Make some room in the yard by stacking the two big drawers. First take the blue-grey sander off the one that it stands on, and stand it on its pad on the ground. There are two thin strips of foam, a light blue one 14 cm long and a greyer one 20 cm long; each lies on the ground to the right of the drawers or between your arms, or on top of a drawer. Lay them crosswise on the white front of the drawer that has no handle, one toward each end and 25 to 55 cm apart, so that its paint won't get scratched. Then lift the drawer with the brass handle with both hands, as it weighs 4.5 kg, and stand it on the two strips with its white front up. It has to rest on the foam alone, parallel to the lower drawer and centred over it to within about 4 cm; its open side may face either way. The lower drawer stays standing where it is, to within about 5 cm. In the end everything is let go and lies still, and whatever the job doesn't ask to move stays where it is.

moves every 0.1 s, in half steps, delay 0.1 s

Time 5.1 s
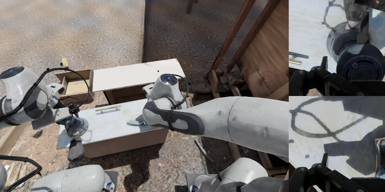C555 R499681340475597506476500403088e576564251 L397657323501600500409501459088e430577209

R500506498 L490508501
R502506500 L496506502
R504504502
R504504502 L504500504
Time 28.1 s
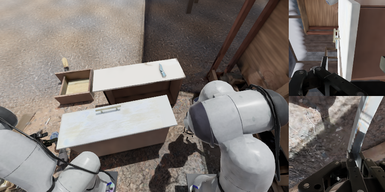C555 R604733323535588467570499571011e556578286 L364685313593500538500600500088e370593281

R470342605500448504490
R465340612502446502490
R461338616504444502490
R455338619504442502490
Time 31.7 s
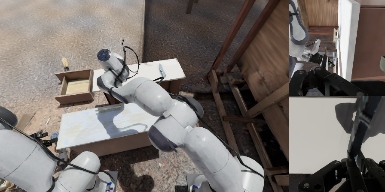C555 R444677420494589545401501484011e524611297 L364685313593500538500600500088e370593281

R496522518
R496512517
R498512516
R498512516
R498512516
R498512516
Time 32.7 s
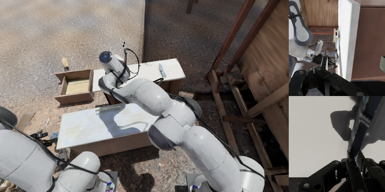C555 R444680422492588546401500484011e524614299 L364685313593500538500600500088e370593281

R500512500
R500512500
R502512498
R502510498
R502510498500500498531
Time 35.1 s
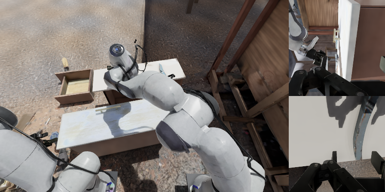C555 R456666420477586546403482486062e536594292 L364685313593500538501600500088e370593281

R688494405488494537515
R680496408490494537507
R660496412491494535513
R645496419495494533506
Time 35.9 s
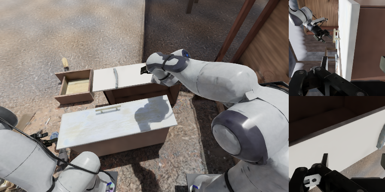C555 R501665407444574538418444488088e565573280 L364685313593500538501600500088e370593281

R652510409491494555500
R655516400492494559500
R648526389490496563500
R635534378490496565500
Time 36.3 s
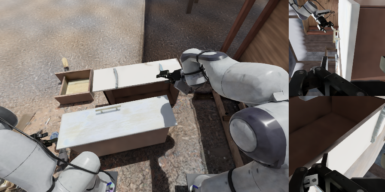C555 R524668397424557533438422490088e574570276 L364685313593500538501600500088e369593281

R609544363490498565500
R588552353490498565500
R555562344490500561500
R530566338492500557500
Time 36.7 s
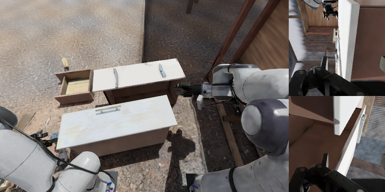C555 R543675378409530529467406495088e583570277 L364685313593500538501600500088e369593281

R504558339493500551500
R488548340492500545500
R481530365495500533500
R479516390496500524500
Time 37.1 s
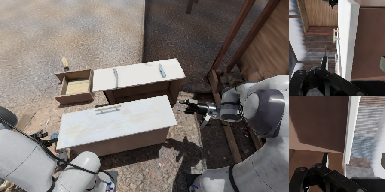C555 R546684355405507529492400499088e589574283 L364685313593500538500600500088e369593281

R485502425497498514500
R489494453499496508500
R495490470
R495490474
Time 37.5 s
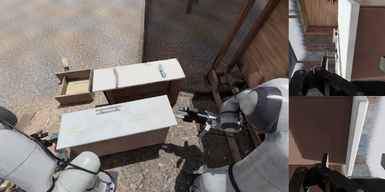C555 R544686347405501530499400501088e591575285 L364685313593500538500600500088e369593281

R496492476
R496492476
R498494476
R498496480
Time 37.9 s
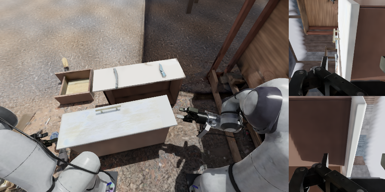C555 R544686346404500529500400500088e591575285 L364685313593500538500600500088e369593281

R501496488
R501496494
R500496498
R500496500
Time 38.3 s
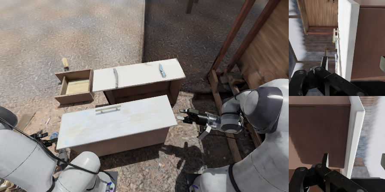C555 R544686344404500528501400501088e591575285 L364685313593500538500600500088e370593281

R500496500
R478496506 L519500508
R457496512 L538500518
R437498518 L557500525
R426500525 L571496531
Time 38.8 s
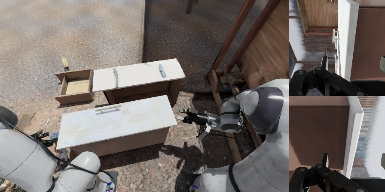C555 R542685344404499527501400500088e590575285 L366686313593500537501600499088e370593282

R425506529 L574490533
R428510529498504496500 L570484533502494502500
R450510525497506494460 L549480527502492502460
R472510519497506494460 L530478519502490502460
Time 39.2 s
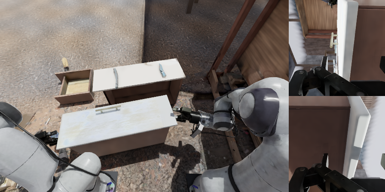C555 R532684346403498525502400499087e587575285 L375688317594499535501600499087e373591284

R488510517498506496460 L515480515502490502460
R494508517498508496460 L509482513500492502460
R494508517498508496460 L507484513500492502460
R494508517498508496460 L505484512500492502460
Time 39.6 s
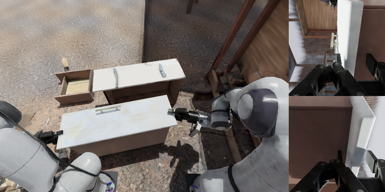C555 R530684346403498526501400499037e586575285 L377687317594500535500600500041e375589283

R491506511498506498472 L505486510500494500464
R491500507500502500484 L505498508498494502480
R491500507500502500484 L505502508498496500483
R491500507500500500484 L505502508498496498483
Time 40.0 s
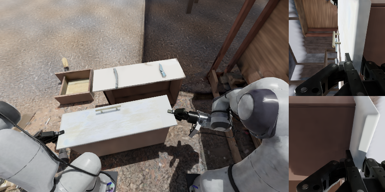C555 R531685347404500528500400500016e586574285 L377685318593500537499600501017e376588282

R491500507 L505502508498498498483
R491500507 L505502508
R491500507 L505502508
R491500507 L505502508
R491500507 L505502508
R491488507 L505488508
R491474507 L505474508
R491460507 L505460508
R491446507 L505448508
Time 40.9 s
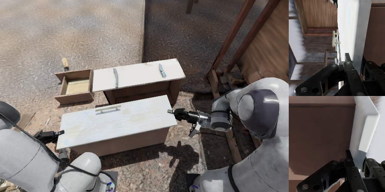C555 R531685347404500529500400500016e586574284 L377685318593501538499600501017e376587282

R491426507 L505428508
R491408507 L505408508
R491370507501498508490 L507372507501500494490
R491336507501496512490 L507336505503500492490
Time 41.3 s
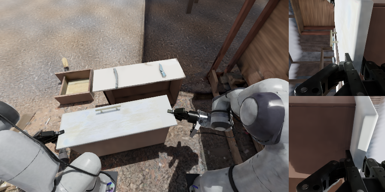C555 R530685347405505530495400502016e584572280 L377685318592505539496600498017e378585280

R492340505505496512490 L508340501507500491490
R492352503509496513490 L508354499511502491490
R492326503514496515490 L508326497513502491490
R492346503512496515490 L510346495513502489490
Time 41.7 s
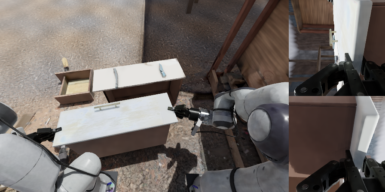C555 R530677347405508530494400505016e582568270 L376677319592507539495600494017e383580276

R492314505512494515490 L510314495511504489490
R492332505512494515490 L509332493511504489490
R494350503512494515490 L511350493511504489490
R494324501511494513490 L511326491513504489490
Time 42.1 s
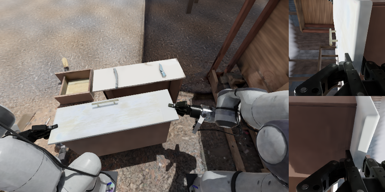C555 R530667348405507531494400505016e580565259 L376667320592507540495600494017e388576272

R494344501511494513490 L511346491511504489490
R494358503511492513490 L511360491511504489490
R494328501511492513490 L511328491513504489490
R494344503511492513490 L511344491513504489490
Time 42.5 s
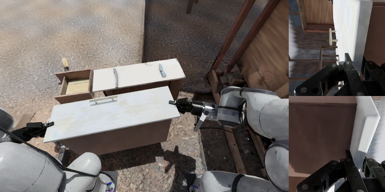C555 R530659348405507532494400505016e579564250 L376659320591507540495600494017e392573268

R494356503511492513490 L511356493513504489490
R496324500511492513490 L511326491513504489490
R496340500511490511490 L511342493511504489490
R496352500511490511490 L511354493511504489490
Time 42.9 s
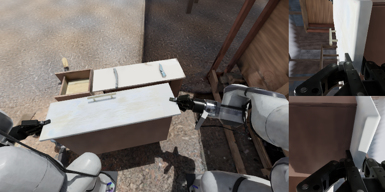C555 R530652348405506532495400505016e578564243 L376652320591507540495600494017e396571265

R496322498513490511490 L511324491513506489490
R494338499513490511490 L511340491513506489490
R494350499511490511490 L511354493513506489490
R494320499511490511490 L511324491511506489490
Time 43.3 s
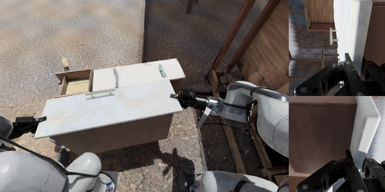C555 R530644348406506533496400505016e576565236 L376644320591506541495600495017e399569262

R494334497511490511490 L509340491511506489490
R492346497511488511490 L509352489511508491490
R492314497513488509490 L509322487511508491490
R492330499511488509490 L511340487511508491490
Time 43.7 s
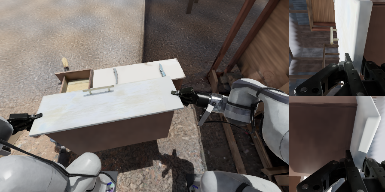C555 R530636348406505533496400505016e575566228 L376635320591506541496600495017e403567259

R494342499511488509490 L511352487511508491490
R494312499513488509490 L511324485511508491490
R494330497511488509490 L511340485511508491490
R494342499511488509490 L511354487511508491490
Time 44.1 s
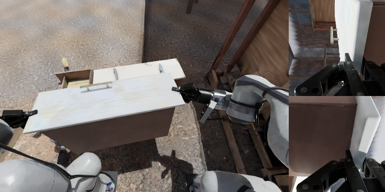C555 R530628348406505533496400505016e574567224 L376627321591506542496600495017e406566256

R494312497511488509490 L513324485511510491490
R493328495511490509490 L511340485511510491490
R493340495511490509490 L511354485509510491490
R495312492511490507490 L512324481511510491490
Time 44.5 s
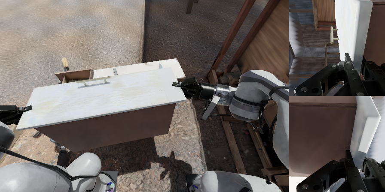C555 R530621349406505532497400505016e574568220 L376619321591505542496600495017e409566254

R495328492511490507490 L514342481509510491490
R495340494511490507490 L514354481509510491490
R497312494511490507490 L514326479509510491490
R497330494511490507490 L516342478509510491490
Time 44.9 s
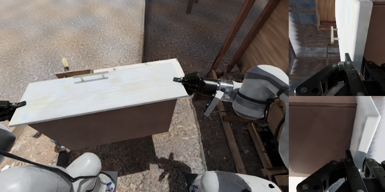C555 R530613349405505532497400505016e573570216 L375611321591505542496600496017e411565252

R497342494511490507490 L516356478509510491490
R499314494511490507490 L516328476509510493490
R499332492511490507490 L516344476509510493490
R499344492509492507490 L516358476509510493490
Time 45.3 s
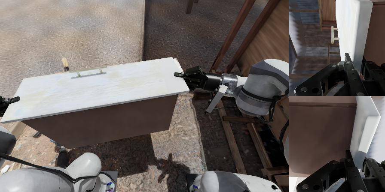C555 R529604349405504532497400504016e573571214 L375602322590504543497600496017e412565251

R499316492511492507490 L518330476509510493490
R501332490509492507490 L518348476507510493490
R501344492509492507490 L518360476507512493490
R507318505511492507490 L523338490508512495490
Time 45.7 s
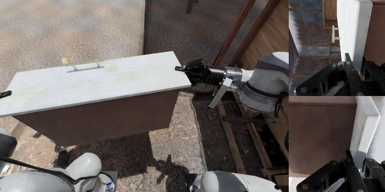C555 R529597349405504531497400504016e573571213 L375594322590504543498600496017e414565249

R507336505511492507490 L523354490508512495490
R506348503511492505490 L523368490508512495490
R510322515509492505490 L528344497508512495490
R509340513509492505490 L527360493508512495490
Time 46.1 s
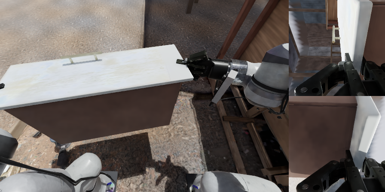C555 R530589350405504531497400504016e573571212 L375586324590503543498600496017e414565249

R509352511509492505490 L527370489508512495490
R521348546509492507490 L538364520508512497490
R518366544507492507490 L538380516508512497490
R528350578507492507490 L547364552506512497490
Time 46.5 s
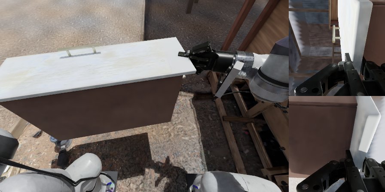C555 R530581352405504532497400503016e573571213 L376579327591502542499600497017e415565249

R523362568507492507490 L544376540508510497490
R526370582507492507490 L547386552508510497490
R527382588507492505490 L548398558508510497490
R529388596507490505490 L549404568508510497490
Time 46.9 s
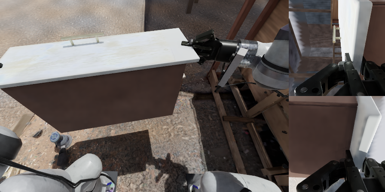C555 R534576360406504533497400503016e574568221 L379574336591502542499600497017e415565250

R524392582507490507490 L543406554508510499490
R525396586509490507490 L544408560508510499490
R523398588509488507490 L543410566508510497490
R523398594509488507490 L542412576508510497490
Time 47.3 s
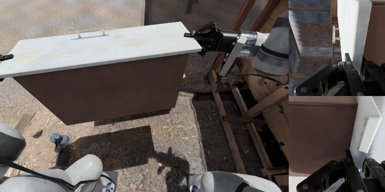C555 R538575372406504534497400504016e577565232 L383573347591503541499600496017e415565252

R518398579511488507490 L536412565510510497490
R520398582511488507490 L537412571510510497490
R520398584511488507490 L537412575510510497490
R523398590511488507490 L538410583510510497490
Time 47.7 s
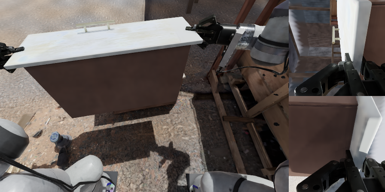C555 R542575384406504534497400505016e579564244 L387573358591503541498600496017e414565255

R518400577511488507490 L535408569510510497490
R520400580511488507490 L535408573510510495490
R518402583509488507490 L536406577508510495490
R521402590509488507490 L538404585508510495490
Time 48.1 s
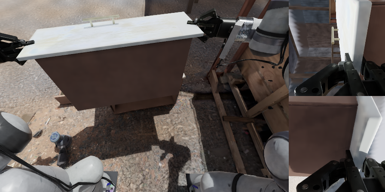C555 R546574395406505534496400504016e581565255 L391574369591504541498600496017e412565260

R518402577509488509490 L533402571508510495490
R518404581509490509490 L535402575510510495490
R520404584509490509490 L536402579509510493490
R523404590509490509490 L539402587509510493490
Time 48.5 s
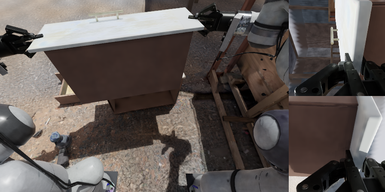C555 R550574407406505534496400504016e583568268 L395575382592504540497600495017e410567266

R520404576509490509490 L535400573509508493490
R520406580509490511490 L538400577510508495490
R522408584509490511490 L538400579510508495490
R523408590509490511490 L541398586510510495490
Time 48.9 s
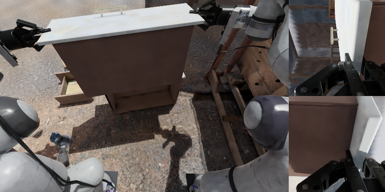C555 R553574417406506534495400504016e585571279 L398575392592504540498600495017e408568272

R521408574509490511490 L537400573512510495490
R524414576509490511490 L538406577512510495490
R524420578509492511490 L540414580512510495490
R526426584507492511490 L543416586511508493490
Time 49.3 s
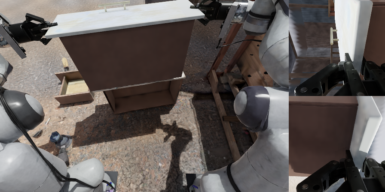C555 R556574429406506534495400503016e587578291 L401575404592504539497600495017e406571280

R520424564507492511490 L536414565512508495490
R517450547507490511490 L531438549512508495490
R511476531507490511490 L527462533512508495490
R505472514507490511490 L522458518512508495490
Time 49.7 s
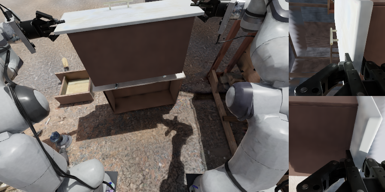C555 R559576440406506535495400503016e590587302 L404578414592504539498600494017e404575287

R504482502507490511490 L519466508514508495490
R503482494509492511490 L518468498514508495490
R503468488509492511490 L519454492514506497490
R505470485509494513490 L519454490514506497490
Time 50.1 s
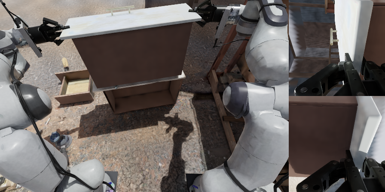C555 R559584443406506533495400504016e591591305 L404586417592504538498600494017e403577290

R503474486509494511490 L517460490514506497490
R501484488509494511490 L515474490512504497490
R499484488509494511490 L513476493512504497490
R497488490507494509490 L512484495510504495490
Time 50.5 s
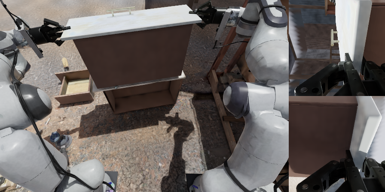C555 R560586442406505533496400503016e591591305 L405586416593503537498600496017e403576289

R495494492507494509490 L512488497510504495490
R495498492507494509490 L510494497510502495490
R495504494505494508490 L510500499508502497490
R496508496505494508490 L510506499508502497490
